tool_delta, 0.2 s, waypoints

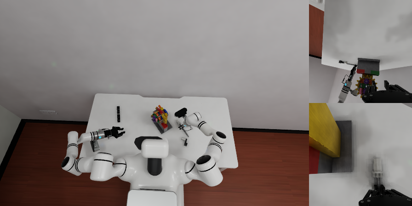R 198 1356 561, -11 97 21, 86 -1 52, 9. L -246 1211 475, 83 44 35, -45 16 88, 27. Camera 1373, -1 87 50, 100 2 0

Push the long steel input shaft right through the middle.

R505501481500500500491 L500500500500500500499
